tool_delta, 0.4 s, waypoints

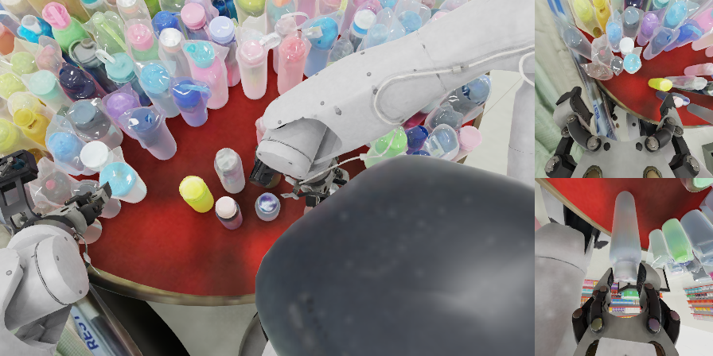R 117 773 171, 32 94 -13, 38 0 92, 42. L -322 668 129, -26 81 52, 90 1 44, 121. Camera 1037, 0 97 25, 100 0 0

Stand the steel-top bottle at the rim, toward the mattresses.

R460469515497500494458
